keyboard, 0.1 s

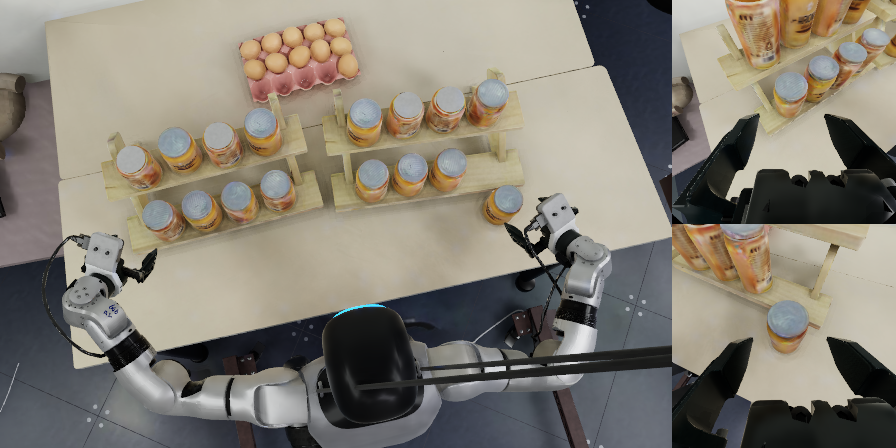R 363 1164 310, -46 61 65, 81 0 58, 81. L -357 1097 232, 26 62 74, 95 -1 -32, 74. Camera 1270, 0 97 24, 100 0 0

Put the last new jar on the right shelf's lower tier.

R> a5 f9 w7
